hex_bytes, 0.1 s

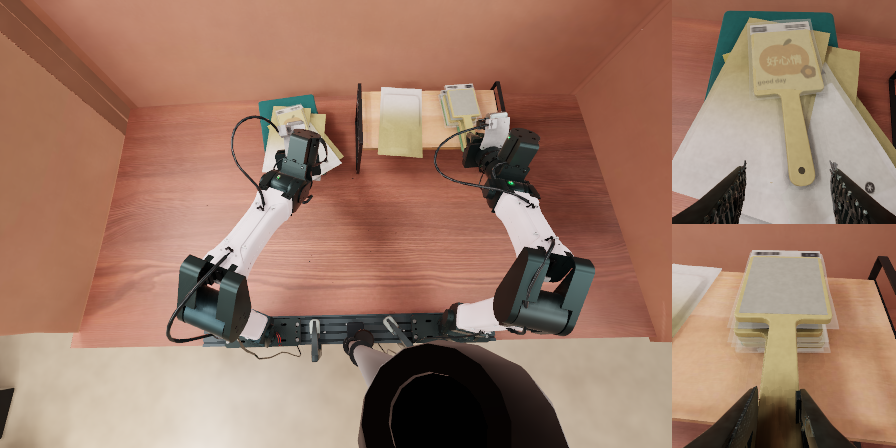R 344 699 465, -8 46 89, 100 -1 9, 22. L -115 706 426, -13 65 75, 99 1 16, 48. Camera 900, -2 95 31, 100 2 0

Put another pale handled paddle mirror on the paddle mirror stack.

7FA7FD800800800800FFF7FE82B81C8227F47EB780
